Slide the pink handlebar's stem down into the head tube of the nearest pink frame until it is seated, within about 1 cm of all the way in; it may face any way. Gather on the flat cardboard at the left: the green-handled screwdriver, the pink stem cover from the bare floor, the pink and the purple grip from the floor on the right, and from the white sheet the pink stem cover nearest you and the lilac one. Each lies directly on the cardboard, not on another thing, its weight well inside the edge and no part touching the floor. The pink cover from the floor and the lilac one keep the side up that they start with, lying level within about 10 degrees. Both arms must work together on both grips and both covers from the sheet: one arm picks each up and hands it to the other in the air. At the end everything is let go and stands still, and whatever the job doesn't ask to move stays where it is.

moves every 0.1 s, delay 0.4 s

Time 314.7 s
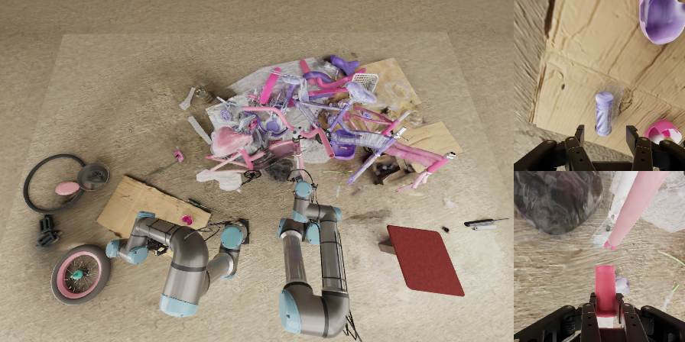C575 R580782294529595512590469531028 L378796219550587502497500600060

R383463540498443513490
R399469532498452511490
R374465525498444512490
R353462513498437513490
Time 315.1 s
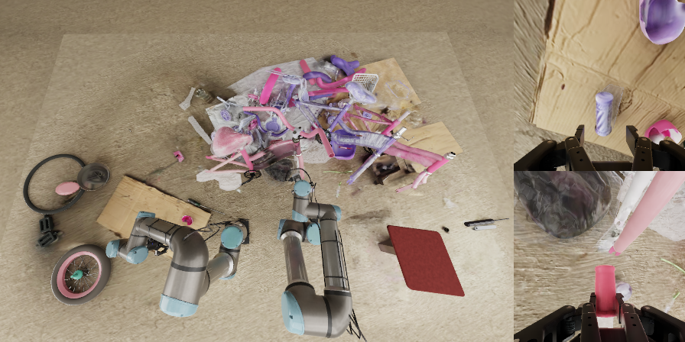C575 R573780297524596515586471543028 L378796219550587502497500600060

R378469506499449511490
R359466493499443512490
R396476490499458509490
R381474477499453510490
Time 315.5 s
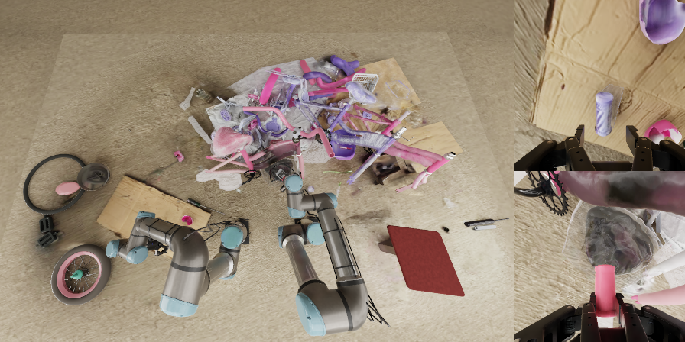C575 R545771306506598520560480578028 L378796219550587502497500600060

R377474465499451510490
R401479469499461508490
R406481464499463508490
R428485469499472506490
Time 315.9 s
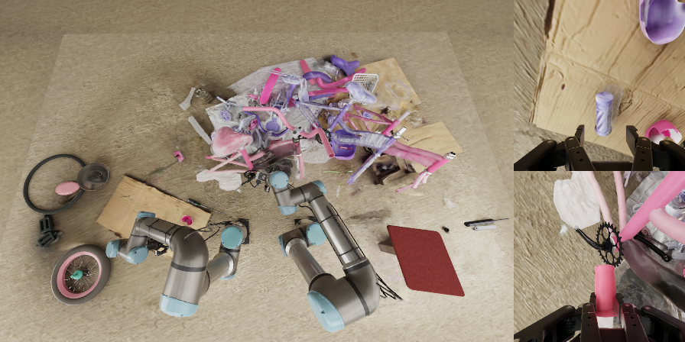C575 R515764305489598518523485596028 L378796219550587502497500600060

R449490477499480505490
R468494485499488503490
R483497492500493502490
R492498497500497501490
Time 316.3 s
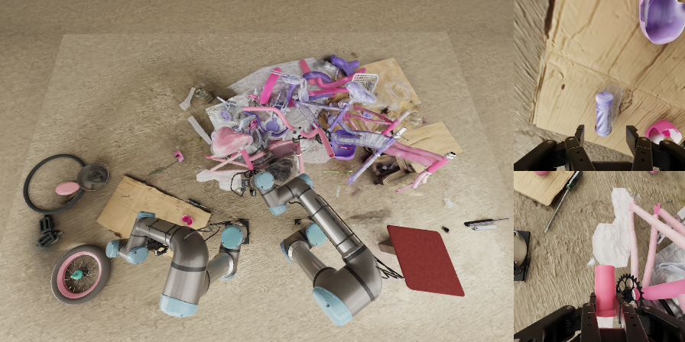C575 R490759297477597511490486599028 L378796219550587502497500600060

R496499499
R498499500
hold
hold
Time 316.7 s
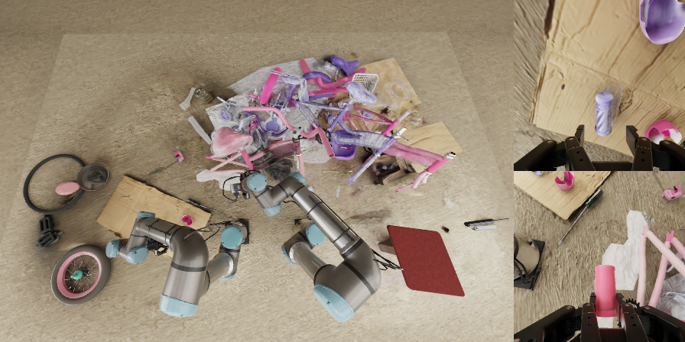C575 R483758293474596509480486597028 L378796219550587502497500600060

hold
L500499503
L500495512499500501500
L501489526498499502500
